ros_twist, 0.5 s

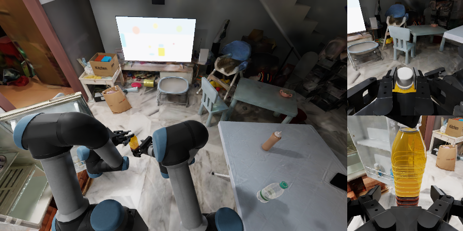R 435 248 773, 44 77 -46, 87 -50 0, 85. L 455 284 880, 72 -60 -35, -64 -77 1, 27. Camera -115 -9 1678, 69 2 -72, 5 -100 3

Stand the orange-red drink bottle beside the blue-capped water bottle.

right_twist: {linear: {x: 0.000, y: 0.001, z: -0.001}, angular: {x: 0.00, y: 0.00, z: 0.00}}
right_gripper: {position: 0.085}
left_twist: {linear: {x: 0.012, y: 0.020, z: -0.010}, angular: {x: 0.00, y: 0.00, z: 0.05}}
left_gripper: {position: 0.000}
